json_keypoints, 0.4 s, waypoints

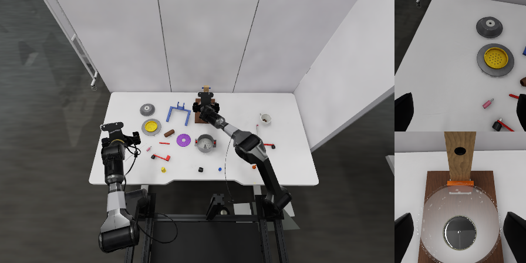R 521 6 104, 72 1 -70, -1 -100 -3, 89. L 239 372 249, 65 19 -74, 26 -96 -2, 99. Camera -151 46 1043, 47 0 -88, 2 -100 1
{"right": {"points": [435.2, 4.4, 187.9, 521.6, 59.9, 105.5, 520.3, -48.7, 102.6]}, "left": {"points": [161.0, 348.8, 337.3, 254.3, 314.4, 247.5, 222.9, 429.5, 250.1]}}

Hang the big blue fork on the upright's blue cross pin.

{"right": {"points": [405.6, -18.9, 228.3, 491.8, 35.7, 144.6, 490.1, -74.2, 143.3]}, "left": {"points": [220.4, 350.1, 312.9, 311.8, 344.2, 231.2, 302.0, 395.2, 233.0]}}
